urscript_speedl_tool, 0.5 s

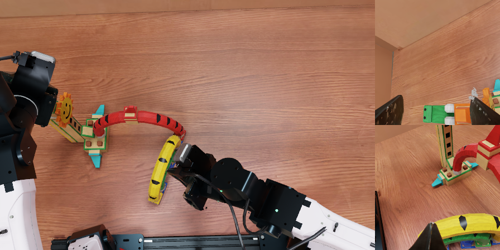R -43 685 137, -83 45 33, 44 16 89, 0. L -316 553 289, -23 57 79, 85 51 -12, 55. Camera 908, -1 94 34, 100 1 0

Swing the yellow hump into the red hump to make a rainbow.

speedl(in_tool([-0.105, 0.000, 0.046, 0.08, -0.04, -0.50]), a=5) # right
rq_move(255) # right
speedl(in_tool([0.000, 0.000, 0.000, 0.00, 0.00, 0.00]), a=5) # left
rq_move(102) # left
